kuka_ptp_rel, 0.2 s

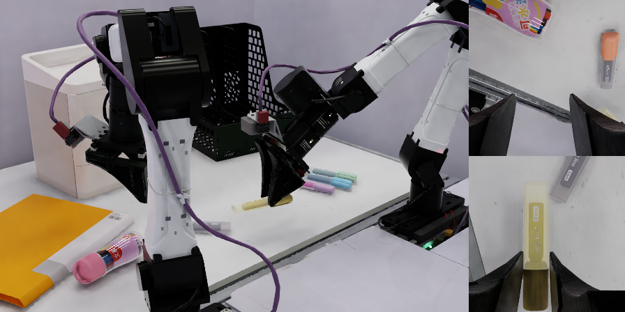R joints 50 72 31 -2 -19 -16, 170 -34 73, 20 74 -65, 96 -28 -1, 24. L joints -21 87 73 -71 -5 -57, 235 196 135, 10 5 -99, 59 -81 2, 52. Camera -589 723 580, 69 -62 -37, -66 -75 0

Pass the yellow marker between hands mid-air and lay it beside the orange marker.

R: PTP_REL {A1 3.23, A2 2.53, A3 2.58, A4 0.72, A5 5.21, A6 4.38}
R: GRIP(0.0)
L: PTP_REL {A1 -2.55, A2 2.50, A3 1.45, A4 0.17, A5 1.43, A6 -4.61}
L: GRIP(52.0)
